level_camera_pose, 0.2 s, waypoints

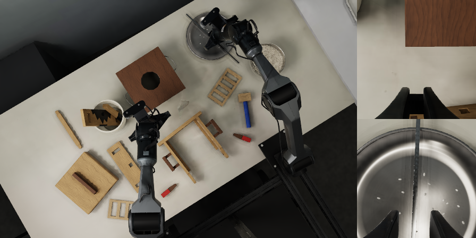R 139 1260 457, -29 91 30, 69 -1 72, 26. L -95 1221 102, -2 98 17, 83 -7 55, 12. Camera 1331, 0 100 10, 100 0 0
R535815364471591530569499572026 L476805275498598517583493555012

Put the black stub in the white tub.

L466795278498596527588488547000
